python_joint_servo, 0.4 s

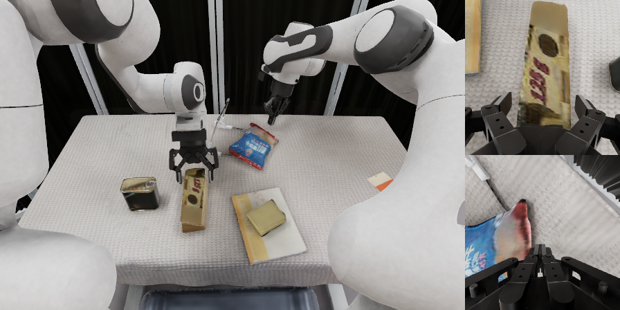R joints -21 60 37 -75 -21 118 -73, 702 -152 47, -15 22 -96, 65 -71 -26, 1. L joints -8 30 -7 -119 -6 119 122, 425 104 35, -52 -2 -85, -4 100 0, 81. Camera -141 -16 669, 73 1 -69, 0 -100 -2
right.servo_j([-0.375, 1.049, 0.645, -1.305, -0.373, 2.060, -1.283])
right.gripper.move(0.001)
left.servo_j([-0.142, 0.530, -0.125, -2.072, -0.101, 2.073, 2.125])
left.gripper.move(0.081)

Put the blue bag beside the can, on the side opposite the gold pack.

right.gripper.move(0.000)
left.servo_j([-0.142, 0.257, -0.122, -2.239, -0.138, 2.210, 1.917])
